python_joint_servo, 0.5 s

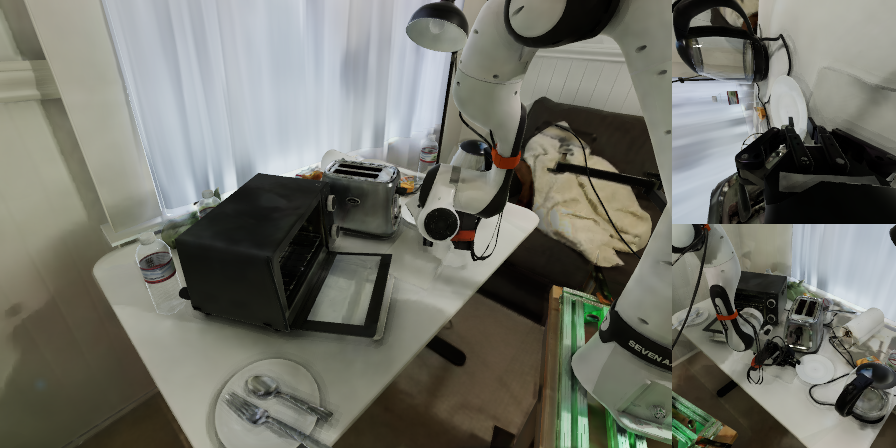R joints -11 33 -14 -133 -126 134 85, 441 -355 34, 27 -82 -50, -15 47 -87, 28. Camera 230 553 563, 44 -73 -52, -85 -52 2
arm.servo_j([-0.192, 0.581, -0.252, -2.318, -2.202, 2.333, 1.478])
arm.gripper.move(0.028)

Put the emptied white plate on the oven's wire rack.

arm.servo_j([-0.195, 0.624, -0.262, -2.274, -2.209, 2.368, 1.476])
arm.gripper.move(0.027)
